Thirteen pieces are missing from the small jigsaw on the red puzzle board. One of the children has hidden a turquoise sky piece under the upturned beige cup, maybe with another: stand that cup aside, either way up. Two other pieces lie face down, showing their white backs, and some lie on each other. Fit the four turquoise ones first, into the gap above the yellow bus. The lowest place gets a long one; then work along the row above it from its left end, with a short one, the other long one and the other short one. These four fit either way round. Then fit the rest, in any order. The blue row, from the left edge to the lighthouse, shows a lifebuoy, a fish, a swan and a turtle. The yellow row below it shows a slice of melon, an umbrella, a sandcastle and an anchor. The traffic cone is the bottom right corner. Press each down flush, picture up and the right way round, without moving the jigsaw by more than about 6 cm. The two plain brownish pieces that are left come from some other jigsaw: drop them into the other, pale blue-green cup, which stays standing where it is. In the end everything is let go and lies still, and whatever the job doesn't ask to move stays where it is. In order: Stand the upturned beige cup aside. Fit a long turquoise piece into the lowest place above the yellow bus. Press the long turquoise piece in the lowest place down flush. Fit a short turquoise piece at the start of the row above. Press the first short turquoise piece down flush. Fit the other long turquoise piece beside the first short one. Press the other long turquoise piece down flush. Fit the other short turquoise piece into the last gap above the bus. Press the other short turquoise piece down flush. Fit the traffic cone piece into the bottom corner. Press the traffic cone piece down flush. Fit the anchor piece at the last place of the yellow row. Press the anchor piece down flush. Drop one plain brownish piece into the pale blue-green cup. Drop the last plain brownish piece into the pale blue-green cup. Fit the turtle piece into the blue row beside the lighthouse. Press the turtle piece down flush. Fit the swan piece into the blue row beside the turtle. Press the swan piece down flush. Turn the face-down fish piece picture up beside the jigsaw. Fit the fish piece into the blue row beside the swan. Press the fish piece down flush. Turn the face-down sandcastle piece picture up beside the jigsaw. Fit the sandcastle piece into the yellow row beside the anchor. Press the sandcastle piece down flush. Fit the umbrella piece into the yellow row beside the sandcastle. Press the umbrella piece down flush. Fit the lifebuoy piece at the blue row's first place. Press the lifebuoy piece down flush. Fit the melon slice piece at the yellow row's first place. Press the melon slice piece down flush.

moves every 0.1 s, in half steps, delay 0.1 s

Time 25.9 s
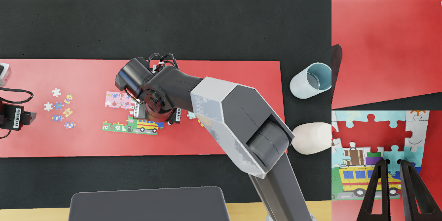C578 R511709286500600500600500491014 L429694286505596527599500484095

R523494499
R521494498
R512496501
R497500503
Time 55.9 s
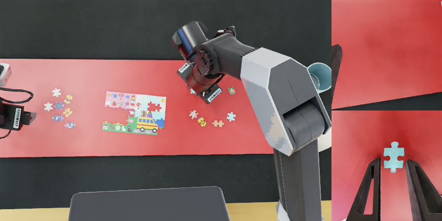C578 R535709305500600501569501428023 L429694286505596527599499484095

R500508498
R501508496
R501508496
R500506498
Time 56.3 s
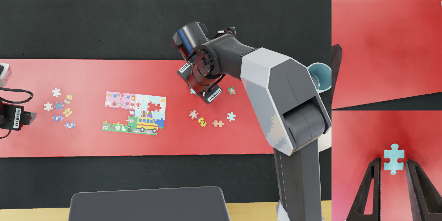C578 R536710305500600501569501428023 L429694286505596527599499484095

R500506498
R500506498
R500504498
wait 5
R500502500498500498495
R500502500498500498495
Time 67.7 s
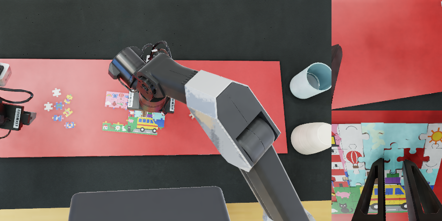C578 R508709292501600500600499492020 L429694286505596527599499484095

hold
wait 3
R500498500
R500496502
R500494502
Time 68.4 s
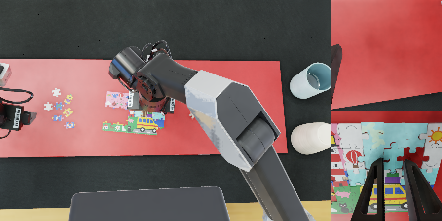C578 R508709292501600500600499492019 L429694286505596527599499484095

R500494502502500502500
hold
hold
hold
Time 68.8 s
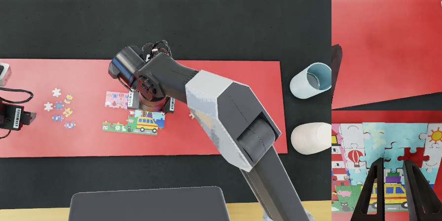C578 R508709292500600500600500492019 L429694286505596527599499484095

hold
R502500509500500500486
R505500515500500500486
R504506511500500500494
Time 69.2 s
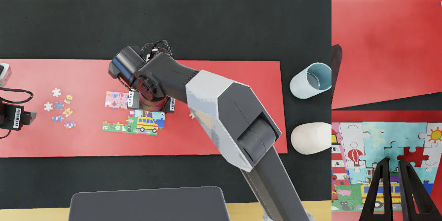C578 R508708293500600501600500492007 L429694286505596527599499484095

R505514503498502498500
R505520497497500495500
R503520495
R503512497
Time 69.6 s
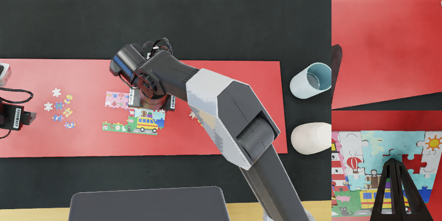C578 R508709294501600500600499492001 L429694286505596527599499484095

R502508498
R502506500
R500504500
R500504500
R502506500
R502506500
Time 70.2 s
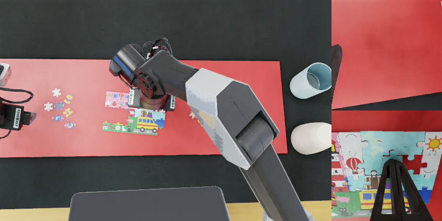C578 R508709294501600500600499492001 L429694286505596527599499484095

R502506498
R502506498
R502504498
R500504500
R500504500
R502504498
R502504498
hold
R500506498
R500508498
R500506498
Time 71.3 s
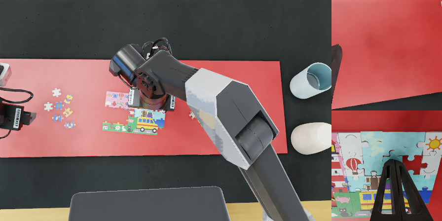C578 R508710294501600500600499492001 L429694286505596527599499484095

R500506498
R500506498
R500504498
R500504498
R500504498
R500504498
R500504498
R500504498
R500504498
R500504498
R500504498
R500504498
R500504498
R500504498
R500504498
R500504498
R500502500
R500498500
R500494502500500502500
R499490504
R499486506502500502500
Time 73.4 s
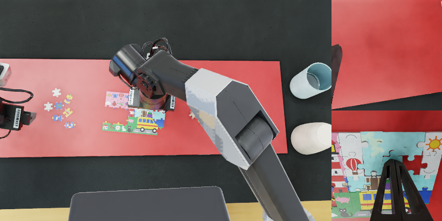C578 R508709294501600500600499492001 L429694286505596527599499484095

R499484506503500503500
R499484506
R499484506
R499486506
R499486506
R499486506
R499486506
R499490504
R498492502502500502505
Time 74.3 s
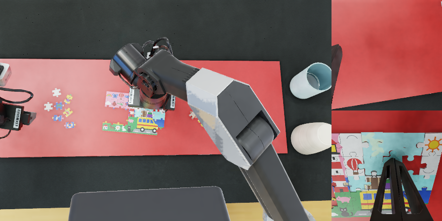C578 R508709294500600501600500492001 L429694286505596527599499484095

R498494500
hold
hold
hold
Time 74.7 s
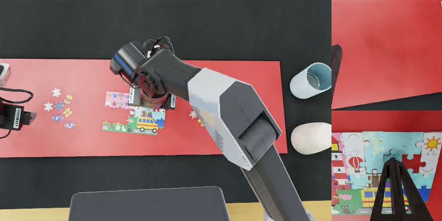C578 R508708294500600501600500492001 L429694286505596527599499484095

R511498488500500500518
R521494478500500500518
R516494481500500500510
R506496493
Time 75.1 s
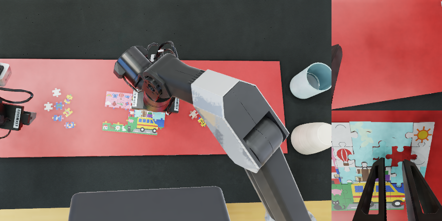C578 R510708292500600501600500492018 L429694286505596527599499484095

R494504501
R487508501
R483510503
R483512503
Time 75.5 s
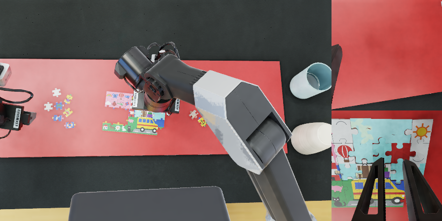C578 R510707292499600502600501492018 L429694286505596527599499484095

R490510500
R494506501
R498504500
R498504500
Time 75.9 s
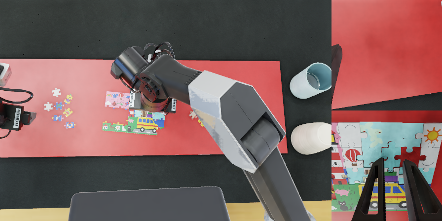C578 R508708293499600502600501492018 L429694286505596527599499484095

R498504500
R498504498
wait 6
R500494500
R500490500
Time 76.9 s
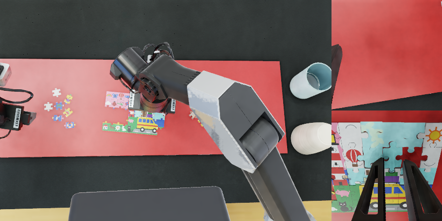C578 R508709292499600501600501492018 L429694286505596527599499484095

R509490498
R519494496
R517494496
R508494500
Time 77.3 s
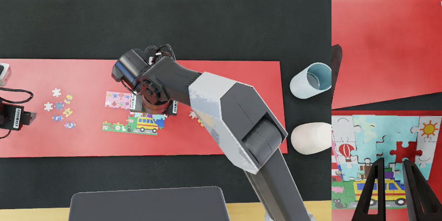C578 R509708291500600501600500492018 L429694286505596527599499484095

R497498505
R491504506
R486506507
R487510505
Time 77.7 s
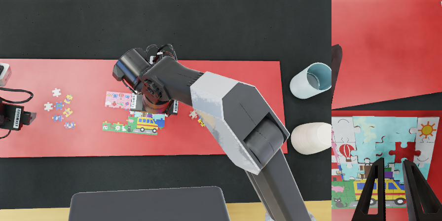C578 R509708292499600502600501492018 L429694286505596527599499484095

R491504502
R496500501
hold
hold
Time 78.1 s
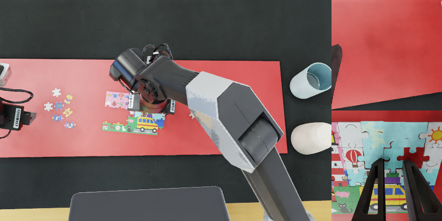C578 R508709292499600501600501492018 L429694286505596527599499484095

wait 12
R500502500
hold
hold
hold
hold
hold
hold
R500502498
hold
hold
hold
hold
R502500500500500500495
R500500500500500500495
R500500500500500500495
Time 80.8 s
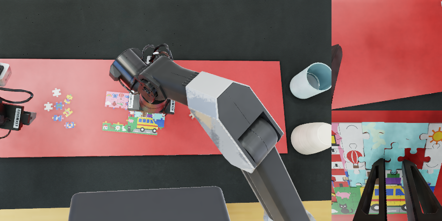C578 R508709292499600502600501492016 L429694286505596527599499484095

hold
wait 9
R500496502
R500492502
R499490504502500502500
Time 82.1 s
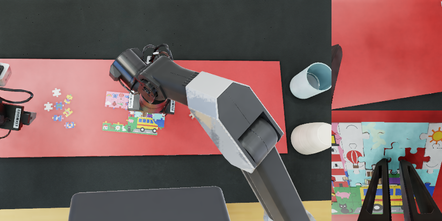C578 R508709292499600501600501492013 L429694286505596527599499484095

R497488505
R497488505
R498494502
R498496502
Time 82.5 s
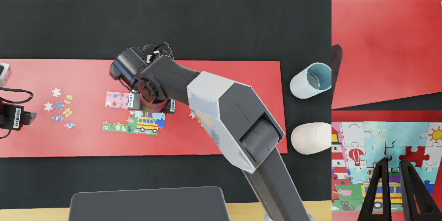C578 R508708292499600502600501492013 L429694286505596527599499484095

R500496502
R500496502
R498496502
R498496500
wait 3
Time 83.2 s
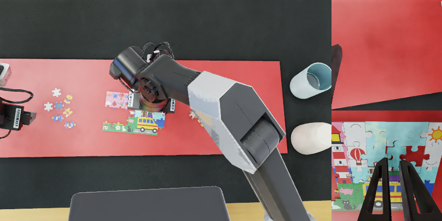C578 R507708293499600502600502492013 L429694286505596527599499484095

hold
hold
R502500509500500500493
R505500515500500500493
R506510511
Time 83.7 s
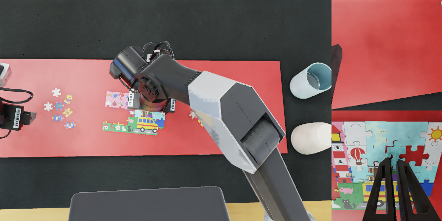C578 R507707293498600503600502492005 L429694286505596527599499484095

R506520501497500497500
R503522495495500495500
R504524491495500495500
R501514496
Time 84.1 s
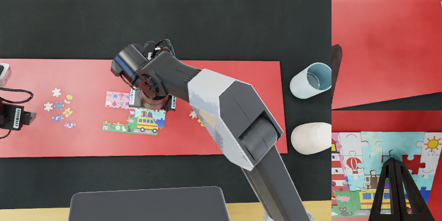C578 R508709294500600501600500492002 L429694286505596527599499484095

R500508498
R500506500
R500504498
R500504500
R500506500
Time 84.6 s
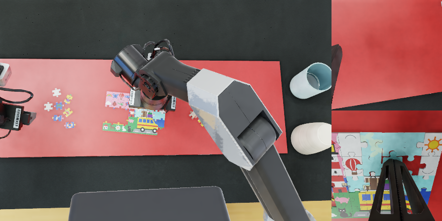C578 R508709294500600501600500492002 L429694286505596527599499484095

R500506498
R500506498
R500506498
R500504498
R500504498
R500504498
R500504498
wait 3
R500506498
R500508498
R500506498
R502506498
R502504498
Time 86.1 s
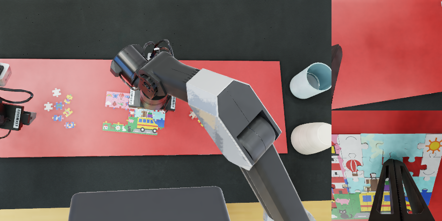C578 R508710294500600501600500492002 L429694286505596527599499484095

R500502498
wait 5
R500500500
R500494502502500500500
R499490504
R498478508503500505500
R495466513507500508500
R496468511507500506500
R496474509505500505500
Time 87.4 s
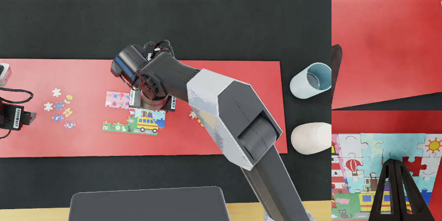C578 R508709294500600502600500492002 L429694286505596527599499484095

R496476509503500505500
R496478509
R496478509505502505500
R496478511505502505500
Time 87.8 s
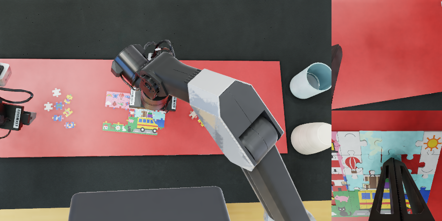C578 R508709294499600502600501492002 L429694286505596527599499484095

R496482509
R499490504
R500496502
hold
